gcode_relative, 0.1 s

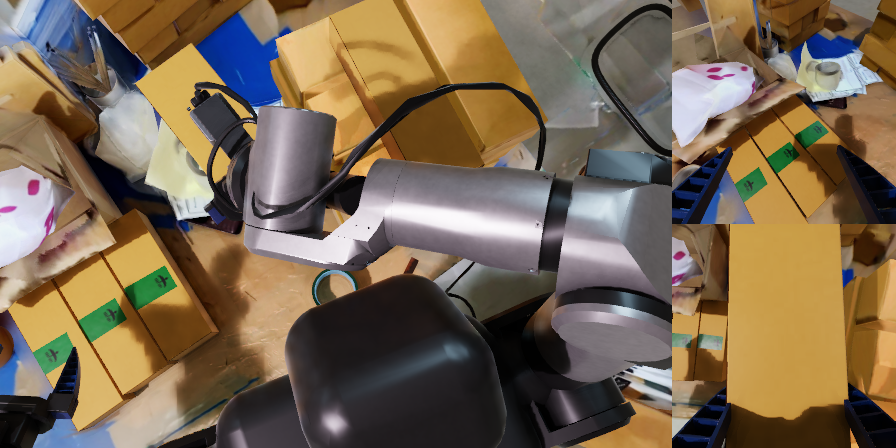R 347 24 425, 41 13 -90, 31 -95 1, 85. L 245 406 320, 74 -33 -58, -41 -91 0, 102. Camera 107 1 1145, 19 -7 -98, -37 -93 0

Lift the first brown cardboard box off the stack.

T1 G91 G1 X-1.4 Y11.2 Z-7.5 A0.0 B0.1 C3.5 S71.8
